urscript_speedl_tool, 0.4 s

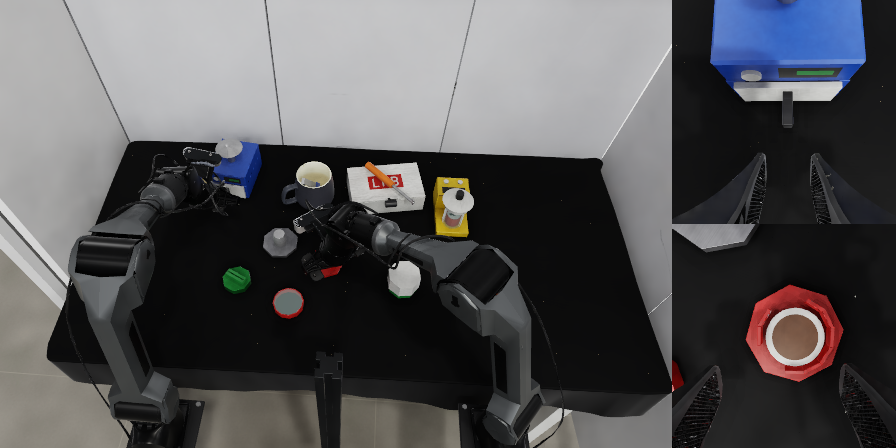R -14 916 554, -16 96 23, 83 0 56, 74. L -267 900 707, 10 86 49, 98 0 -20, 27. Camera 961, 0 81 58, 100 0 0

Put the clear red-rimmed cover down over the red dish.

speedl(in_tool([-0.020, -0.122, -0.030, 0.08, -0.01, -0.31]), a=5) # right
rq_move(6) # right
speedl(in_tool([0.000, 0.000, 0.000, 0.00, 0.00, 0.00]), a=5) # left
rq_move(187) # left
